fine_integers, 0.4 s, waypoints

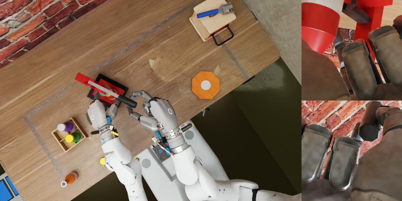R 517 22 319, 67 60 -43, -64 76 6, 20, tips -63 -147 230, -61 -177 232, -33 -144 134, -12 -146 130, 7 -153 122. L 614 80 122, 34 -54 -77, 85 53 1, 41, tips -58 138 219, -58 192 221, -24 149 122, -4 151 119, 16 156 110. Camera 450 -7 979, 6 -5 -100, -55 -83 1
51708,2168,31887,-6720,19408,4977,2024,-6324,-14690,23016,-6131,-17694,23160,-3322,-14359,13384,-1249,-14608,13018,681,-15279,12204,61441,8048,12224,12101,21855,-4295,4136,-5794,13829,21926,-5806,19220,22070,-2436,14854,12172,-356,15076,11853,1596,15617,11009

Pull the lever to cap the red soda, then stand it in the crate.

50140,842,33891,-6851,19448,5001,4321,-6876,-13584,23304,-6486,-18580,23367,-3322,-14360,13384,-1248,-14607,13020,681,-15279,12203,56149,5678,13477,12116,21832,-4335,2870,-5805,13806,21930,-5808,19224,22070,-2436,14854,12172,-356,15076,11853,1596,15617,11009
